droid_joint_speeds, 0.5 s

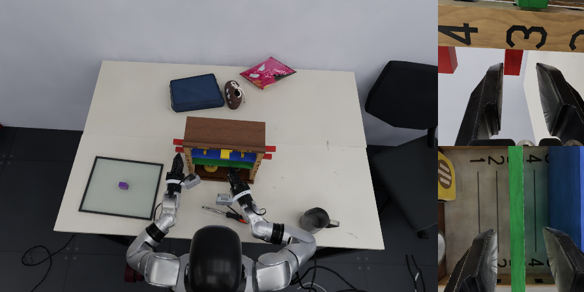R joints -42 -46 65 -34 -43 50 -2, 327 -36 137, 89 45 -2, 1 1 100, 40. L joints -23 38 -26 -24 57 39 -14, 372 144 132, 100 -7 -3, -3 -8 -100, 27. Camera -18 10 1096, 42 -1 -91, 3 -100 2

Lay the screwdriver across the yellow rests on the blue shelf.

[0.10, -0.49, -0.30, -0.44, 0.65, -0.30, 0.33, 0.49, 0.20, -0.12, 0.46, -0.13, -0.68, -0.18, -0.01, 0.66]
